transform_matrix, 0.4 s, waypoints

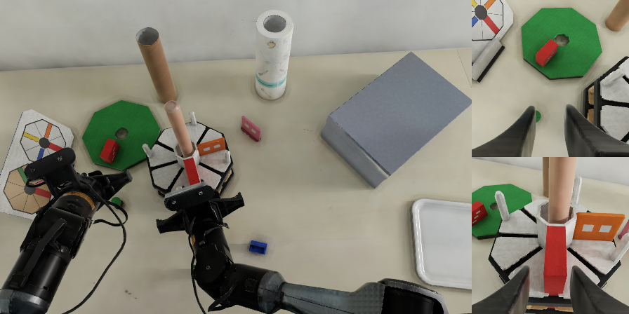R 298 104 169, 82 23 -53, 27 -96 0, 33. L 306 292 216, 59 15 -79, 36 -93 9, 23. Camera 70 22 865, 39 0 -92, -5 -100 -2
right matrix: 0.510 0.274 0.815 0.298 0.149 -0.962 0.230 0.104 0.847 0.004 -0.531 0.169; gripper: 0.033
left matrix: 0.723 0.358 0.591 0.306 0.336 -0.929 0.152 0.292 0.604 0.089 -0.792 0.216; gripper: 0.023

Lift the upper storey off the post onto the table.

right matrix: 0.515 0.251 0.819 0.351 0.139 -0.968 0.209 0.115 0.846 0.006 -0.534 0.139
left matrix: 0.721 0.357 0.594 0.307 0.338 -0.929 0.150 0.292 0.606 0.093 -0.790 0.217; gripper: 0.022
